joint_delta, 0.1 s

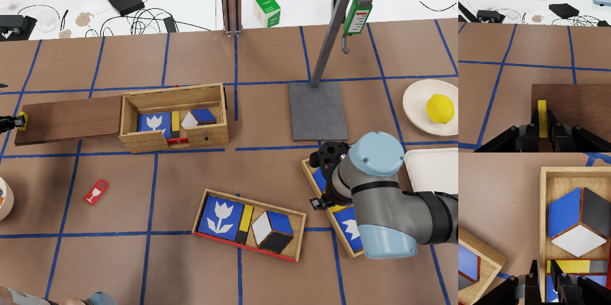R joints 91 -86 138 -142 -91 340, 369 -235 42, 0 0 -100, 34 -94 0, 21. L joints -49 -108 -125 -3 67 29, 600 584 135, 64 5 -77, 8 -100 0, 13. Camera 177 -12 798, 42 4 -91, -2 -100 -5

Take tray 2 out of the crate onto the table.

R502464483552500502499 L500500500500500500487
